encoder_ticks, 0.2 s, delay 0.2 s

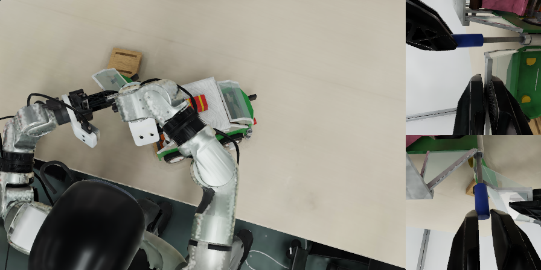R joints -110 -10 61 40 -41 -62 60, 311 119 174, 40 30 -87, -60 80 0, 13. L joints -11 41 24 0 23 -54 -48, 298 167 143, 69 -68 -24, -22 13 -97, 5. Camera 55 -128 928, 28 11 -95, 36 -93 0
793,1938,2737,2499,1587,1348,2736,13,1923,2517,2327,2043,2313,1432,1508,5

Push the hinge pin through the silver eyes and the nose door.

806,1939,2741,2481,1573,1361,2733,0,1923,2517,2326,2043,2313,1432,1508,0
